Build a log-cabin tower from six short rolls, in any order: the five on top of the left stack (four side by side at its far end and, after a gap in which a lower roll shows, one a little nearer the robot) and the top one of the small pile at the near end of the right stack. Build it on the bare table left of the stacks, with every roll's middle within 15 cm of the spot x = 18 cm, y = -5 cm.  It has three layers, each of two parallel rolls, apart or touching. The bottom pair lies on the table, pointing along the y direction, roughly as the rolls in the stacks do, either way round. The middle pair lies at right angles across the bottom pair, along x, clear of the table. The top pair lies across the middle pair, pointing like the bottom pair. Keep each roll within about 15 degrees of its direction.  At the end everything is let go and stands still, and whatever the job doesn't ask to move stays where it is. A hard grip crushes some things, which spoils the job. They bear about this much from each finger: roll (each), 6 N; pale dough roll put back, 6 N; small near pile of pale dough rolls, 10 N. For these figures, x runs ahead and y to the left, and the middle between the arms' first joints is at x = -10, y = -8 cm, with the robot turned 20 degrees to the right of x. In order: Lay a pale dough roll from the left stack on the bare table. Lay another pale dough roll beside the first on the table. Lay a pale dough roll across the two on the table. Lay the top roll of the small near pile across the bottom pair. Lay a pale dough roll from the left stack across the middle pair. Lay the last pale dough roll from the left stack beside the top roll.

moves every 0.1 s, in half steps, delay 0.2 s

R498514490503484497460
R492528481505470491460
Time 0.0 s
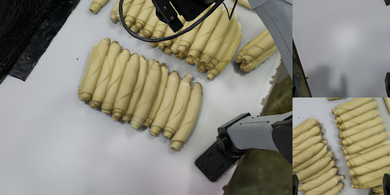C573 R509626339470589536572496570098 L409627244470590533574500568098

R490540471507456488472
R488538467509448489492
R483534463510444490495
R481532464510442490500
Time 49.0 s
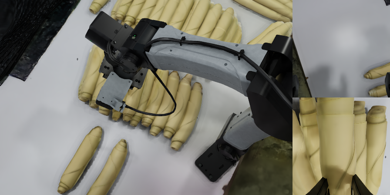C573 R475679319469594511410467527028 L409627244471590533574500568098

hold
hold
R502504501
R502504501
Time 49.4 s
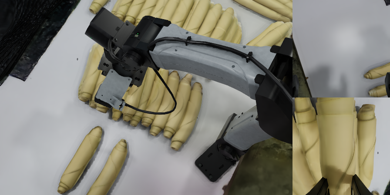C573 R474676319466593513411464527028 L409627244471590533574500568098

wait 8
R499496486499516502500
R497486472499532502500
R494482459497546503500
R494482454496554505500
R501492454495562503500
R505500455496564502500
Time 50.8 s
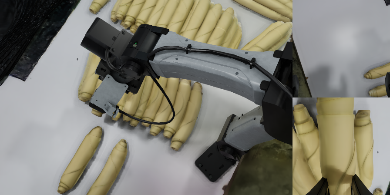C573 R473675315467593517415463536028 L409627244471590533574500568098

R505502455496566502500
R504500457497568503500
R503500461497568503500
R503500461499568504500
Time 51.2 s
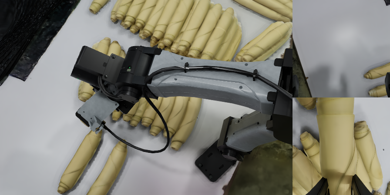C573 R472674306470593523427463557028 L409627244471590533574499568098

R499500463499570504500
R496500463499570504500
R493498464499570504500
R493496464502568504500
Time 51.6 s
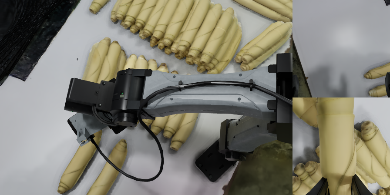C573 R472675298477593529446463576028 L409627244471590533574499568098

R495496462502568504500
R496498463502568504500
R499498463503568503500
R499498463503568503500
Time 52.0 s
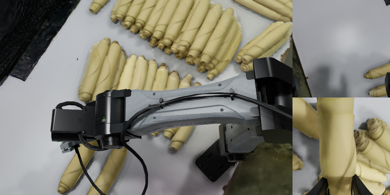C573 R471675290484593533471464588028 L409627244471590533574499568098

R500500462503566503500
R503502461504566501500
R506506464504566501500
R506508464506564499500
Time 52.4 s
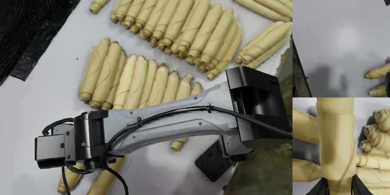C573 R469676282491594534498466594028 L409627244471590533574499568098

R508516465506564499500
R508518468506560499500
R510516478505548497500
R513518487505536497500
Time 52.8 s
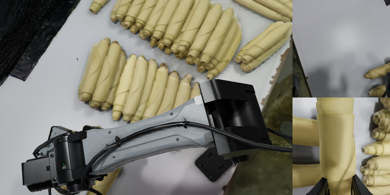C573 R467678275500594535525466591028 L409627244471590533574499568098

R512518492504524495500
R511520493504518495500
R511522493503512493500
R511526493503510493500
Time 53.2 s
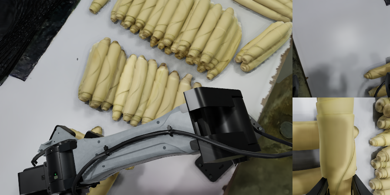C573 R468680273504594535541467585028 L409627244471590533574499568098

R509528495503510493500
R509528495503508493500
R511524496503506493500
R513520497505504491500
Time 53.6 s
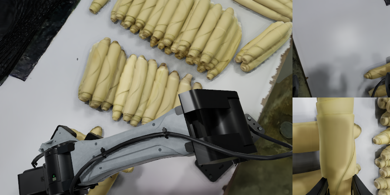C573 R467682273505594534545467583028 L409627244471590533574499568098

R513516497505502491500
R514514499505502491500
R514514499505502491500
R514514499505502491500
